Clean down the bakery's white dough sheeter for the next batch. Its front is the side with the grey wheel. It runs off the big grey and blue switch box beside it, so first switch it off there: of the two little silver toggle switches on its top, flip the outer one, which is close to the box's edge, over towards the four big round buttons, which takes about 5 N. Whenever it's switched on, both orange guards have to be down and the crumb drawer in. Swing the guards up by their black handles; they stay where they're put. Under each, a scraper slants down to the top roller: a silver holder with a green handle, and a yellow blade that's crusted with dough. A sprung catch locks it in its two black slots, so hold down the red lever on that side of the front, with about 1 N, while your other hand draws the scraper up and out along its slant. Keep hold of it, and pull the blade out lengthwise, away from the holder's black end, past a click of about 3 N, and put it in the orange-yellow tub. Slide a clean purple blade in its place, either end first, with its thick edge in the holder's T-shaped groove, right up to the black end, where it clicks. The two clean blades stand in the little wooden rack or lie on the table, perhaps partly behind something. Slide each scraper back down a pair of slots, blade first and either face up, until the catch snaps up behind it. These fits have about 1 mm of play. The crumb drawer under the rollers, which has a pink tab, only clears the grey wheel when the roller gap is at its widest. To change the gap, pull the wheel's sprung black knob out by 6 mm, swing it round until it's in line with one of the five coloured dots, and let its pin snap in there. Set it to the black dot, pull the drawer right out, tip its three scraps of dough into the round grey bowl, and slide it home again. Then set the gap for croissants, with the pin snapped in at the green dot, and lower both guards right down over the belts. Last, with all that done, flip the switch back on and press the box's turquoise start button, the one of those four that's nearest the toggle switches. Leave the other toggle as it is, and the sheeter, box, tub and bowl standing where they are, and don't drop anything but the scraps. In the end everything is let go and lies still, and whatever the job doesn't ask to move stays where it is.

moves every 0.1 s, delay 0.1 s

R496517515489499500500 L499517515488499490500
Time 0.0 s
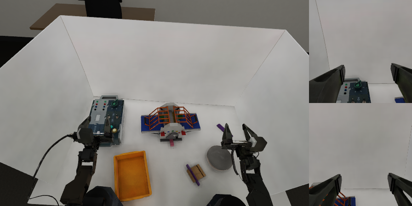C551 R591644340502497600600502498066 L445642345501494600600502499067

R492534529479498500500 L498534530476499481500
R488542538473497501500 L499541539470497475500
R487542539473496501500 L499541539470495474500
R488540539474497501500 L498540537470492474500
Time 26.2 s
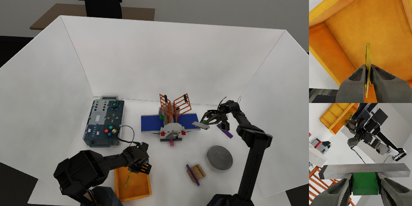C551 R571684364414511450527427437032 L476724313471596497592527471002

L495528498
L494513497
L495504498
L495502497
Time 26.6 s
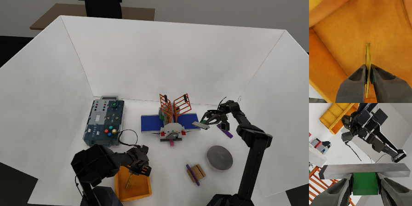C551 R571684364414511450527427437032 L477733313471596497592527471002

L494502497
L495502498
L496501498
L497500499
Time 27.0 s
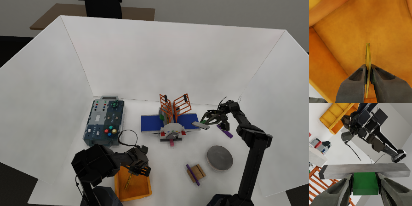C551 R571684364414511450528427437032 L476733312470595497592528471002

hold
hold
hold
hold
L500500500500500500523
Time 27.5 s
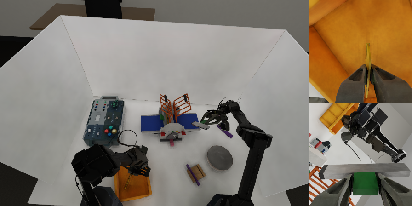C551 R571684364414511450528427437032 L475733312470595497592528471002

L500500500500500500523
L500500500500500500516
hold
hold
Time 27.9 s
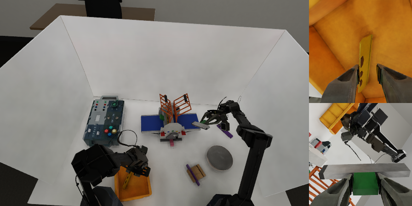C551 R571684364414511450528427437032 L475733312470595497592528471023

hold
hold
L500486500
L501472499
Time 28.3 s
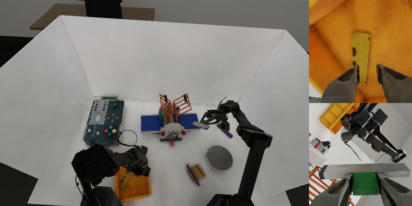C551 R571684364414511450528427437032 L475732312469595497591529472023

L507462498500503499500
L514459497501505499500
L539466499506502498500
L561474502511499496500
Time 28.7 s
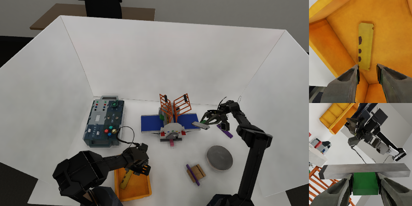C551 R571684364414511450528427437032 L478720311469595499591530471023

L575486502513496496500
L579493502513493496500
L579501502512490496507
L580505503512488495507
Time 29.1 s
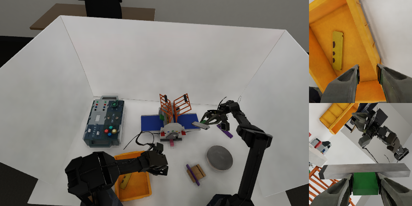C551 R571684364414511450528427437032 L500717311472595510594529484025

L579510503512486495500
L578511502512484494500
L578510501512484492500
L576509501511484490500
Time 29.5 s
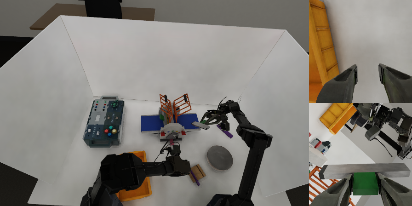C551 R571684364414511450528427437032 L526722311474595518596525509029

L574507501511484489500
L571507501510484489500
L567506502510484488500
L565505503509484487500
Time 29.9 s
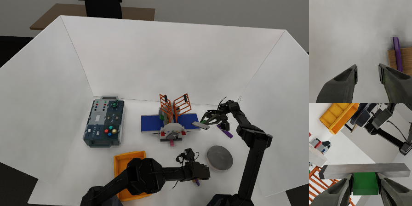C551 R571684364414511450528427437032 L549727312480595525594511533029

L544501502506491490500
L523495500503497495500
L512491499502500497500
L508491499
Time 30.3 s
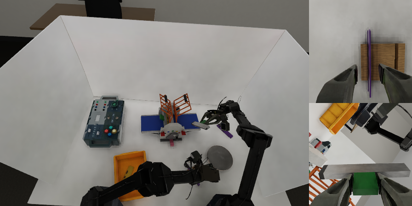C551 R571684364414511450528427437032 L561730313484594528589502545029

L508492498501502498500
L508491498501502497500
L506492498
L505494499
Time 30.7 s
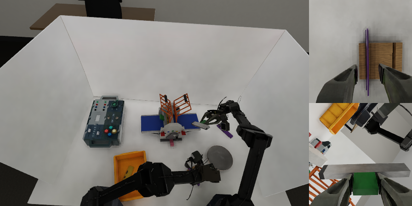C551 R571684364414511450528427437032 L562730312484594529590501545029

L504494500
L502494501
L502496501
L501497500
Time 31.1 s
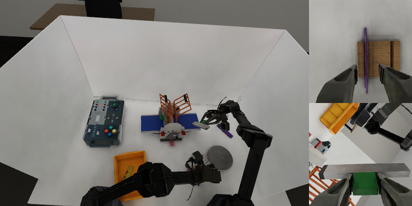C551 R571684364414511450528427437031 L563729312486595529590500544029

hold
hold
hold
hold
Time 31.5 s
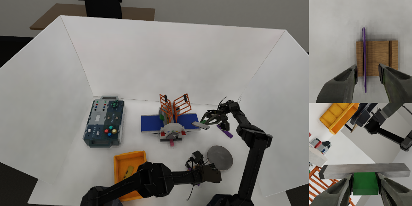C551 R571684364414511450528427437031 L563728312486595530590499544029

hold
L499515500
L499530500500500501500
L497536500
L494535499499499503500
L494524499499499503500
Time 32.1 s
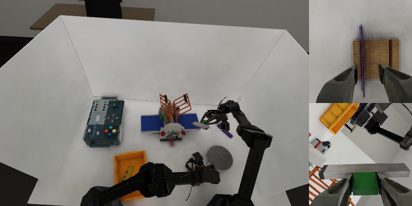C551 R571684364414511450528427437031 L564735312488595530590498543029

L494516500
L495512500
L495510499
L495510499
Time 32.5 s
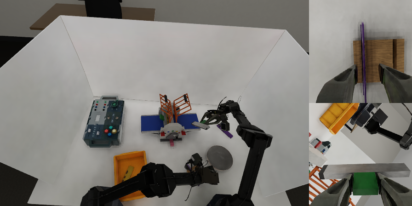C551 R571684364414511450528427437031 L564737312487595530590499543029

L495509500
L496507499
L498504499
L499502500
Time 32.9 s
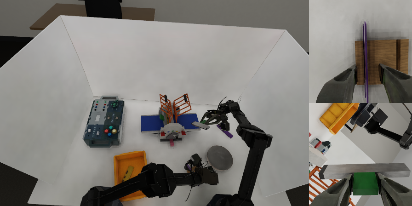C551 R571684364414511450528427437031 L563738312486595529590500543029

L498502500
hold
hold
hold
L500500500501500500471
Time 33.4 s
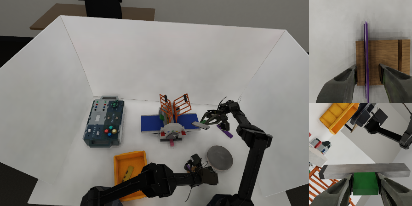C551 R571684364414511450528427437031 L563739312486595529590500544029

L500500500501500500471
L500501500500500500484
hold
hold
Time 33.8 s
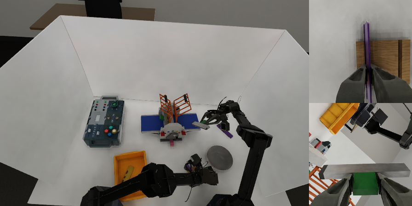C551 R571684364414511450528427437031 L563739312486594529590500544001

hold
R501510497487509502490 L499494500
R501520495474517504490 L499487501
R498513493466523506490 L498467506499498498500
R496501493465525507490 L499447510498496496500
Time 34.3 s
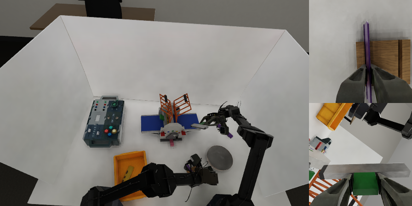C551 R570688363407497463523415452031 L562737312485595529590501544001

R492490493465524508490 L504427515494489484500
R491483494465523508490 L508418518490483473500
R494487496477515505490 L510413522488480466500
R499493498489507503490 L510414522487479465500
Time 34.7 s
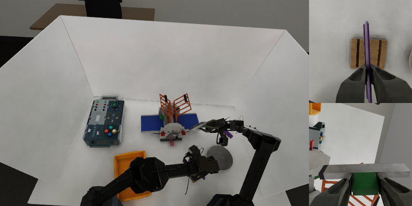C551 R567685361403478492523405481031 L565713316504598517580486559001

R501496498496502501490 L509416522487479465500
R501498498 L510415522488479465500
R501498498 L509415523489481466500
R501498498 L509415524490482467500
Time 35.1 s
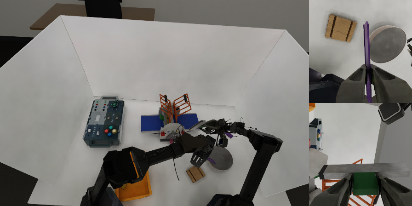C551 R567685361403477494523404483031 L569685324540591507553471579001

R501498499 L505415528491483469500
L502415532492483469500
L498416542491481469500
L494419550490480469500
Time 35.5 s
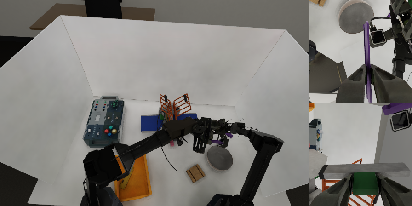C551 R567684360403477495523404484031 L570660334567574508524469592001

L490432554489481471500
L489443553489482474500
L491467537493488482500
L494489521497494490500
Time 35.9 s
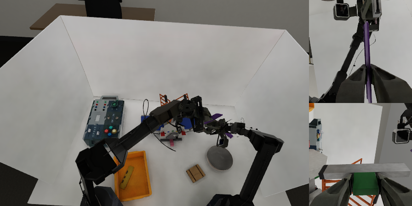C551 R567684360403477495523404484031 L567644351582555515496479598001

L497504508499498495500
L497512504500500497500
L498507504
L497500505
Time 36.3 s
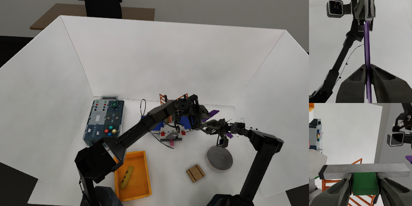C551 R567684360403477495523404484031 L566648353584553515495480598001

L498496504
L498495504
L498495504
L498495504
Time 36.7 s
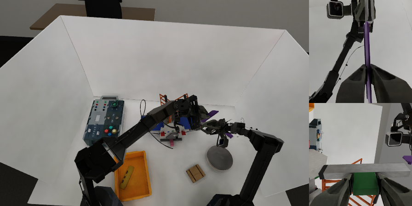C551 R567684360403477495523404484031 L566648353584552515495481598001

L499495503
L499496502
L500497500
L500497500
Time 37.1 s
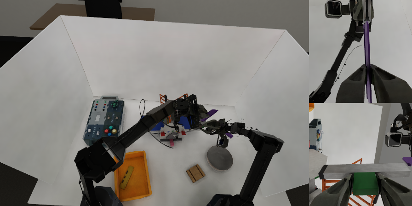C551 R567684360403477495523404484031 L566648354584552516494481598001

L499497501
L500497500
L500497500
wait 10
L500504501
L499507502
L500507501
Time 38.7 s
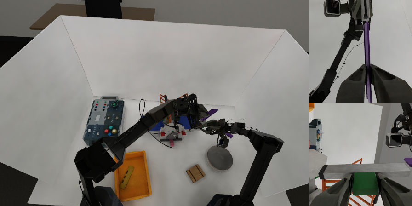C551 R567684360403477495523404484031 L566646354585551516494480598001

L499506501
L499507501
L499507501
L498508501
L498508501
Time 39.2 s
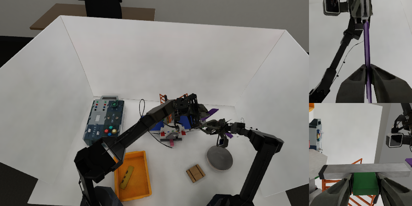C551 R567684360403477495523404484031 L566646354585551516494480598001

L498507501
L499504501
L500502501
L501502500
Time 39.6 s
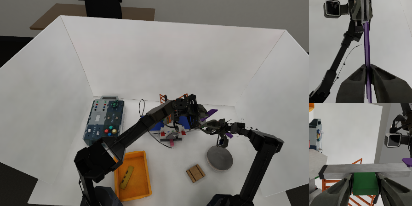C551 R567684360403477495523404484031 L566648354584551516494480598001

hold
L501502500
hold
L500502501
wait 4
L499501501502500499500
L499504501
L498504502
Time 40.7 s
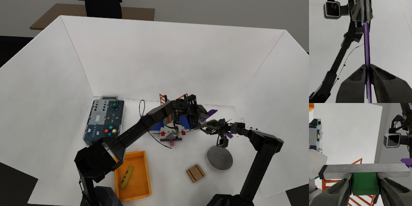C551 R567684360403477495523404484031 L566649354585551516494479598001

L498504502
L497506502
L497509501
L498505501
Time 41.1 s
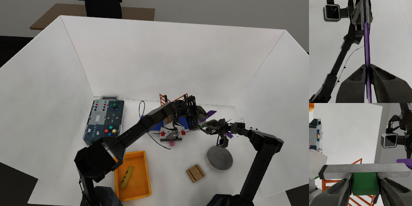C551 R567684360403477495523404484031 L565651355585550516494479598001

hold
hold
hold
L497509503
L494518506
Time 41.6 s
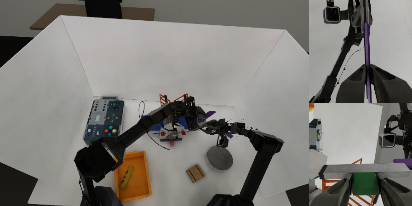C551 R567684360403477495523404484031 L565653355585550516494479597001

L493526507
L492532508
L492535509
L492535508
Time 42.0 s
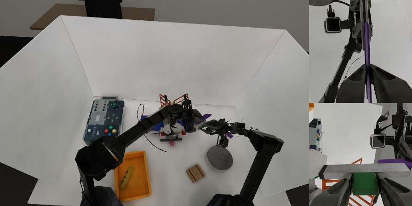C551 R567684361403477495523404484031 L563660356585550516495478597001

L491534508
L492533508
L492533507
L493530507
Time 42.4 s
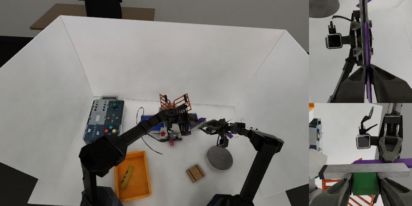C551 R567684361403477495523404484031 L560673359585550516494478597001

L494523506
L495518505
L495515504
L495515504
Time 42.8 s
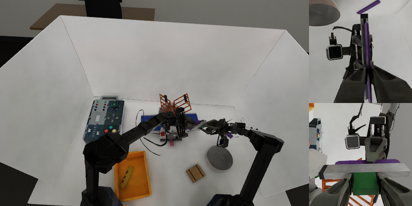C551 R567684361403477495523404484031 L559679360585550516494478597001

L496510504
L497507503
L498503501
L499500501
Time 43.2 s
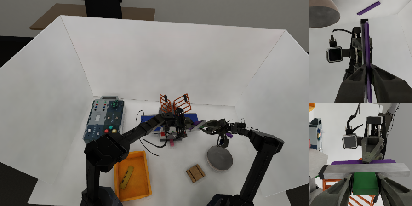C551 R567685361403478495523404484031 L559681360586549516494479597001

hold
L499501501
hold
hold
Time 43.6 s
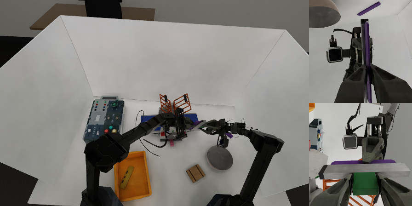C551 R567685360403478495523404484031 L558681360585550516494479598001

hold
hold
hold
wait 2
L499501501501500500530
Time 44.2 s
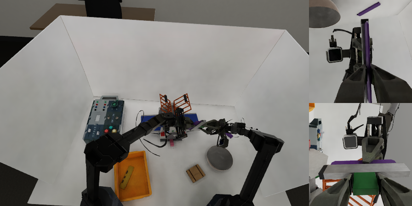C551 R567685361403478495523404484031 L558681360585550516494479598001

L499500501501500500530
L500500500500500499520
R499502500
R500502500 L501500498
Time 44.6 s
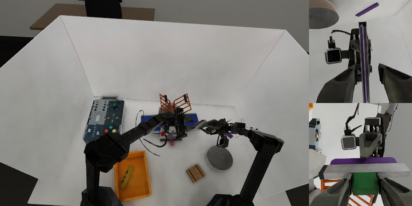C551 R567684360403477495524404484031 L558681361585550517493478597029

L500501498
hold
L480490498500499500500
L460481496
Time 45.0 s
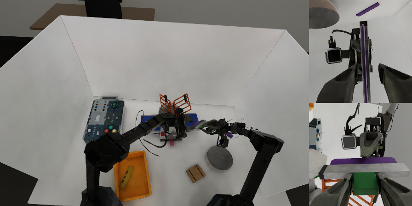C551 R567684361403477495523404484031 L557682360585550516493479598029

R494501506514498492490 L445491484495500503500
R489501512528496485490 L439510471490501506500
R487502520537494480490 L437529468485501508500
R489503524539493479490 L435537473482499508500
